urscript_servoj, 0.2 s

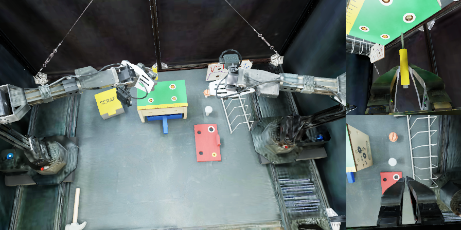R joints -19 -22 30 -17 78 77, 135 -244 211, 31 -2 -95, -2 -100 1, 0. L joints 22 2 11 27 38 140, 243 19 240, 49 -49 -72, 71 71 0, 16. Camera -287 -20 983, 42 -2 -91, -9 -100 -2
servoj([-0.3247, -0.3901, 0.5185, -0.3034, 1.3544, 1.3373]) # right
rq_move(255) # right
servoj([0.3774, 0.0315, 0.1909, 0.4749, 0.6714, 2.4516]) # left
rq_move(186) # left

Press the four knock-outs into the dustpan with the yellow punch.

servoj([0.3439, 0.0920, 0.0920, 0.5111, 0.6793, 2.4002]) # left
rq_move(255) # left
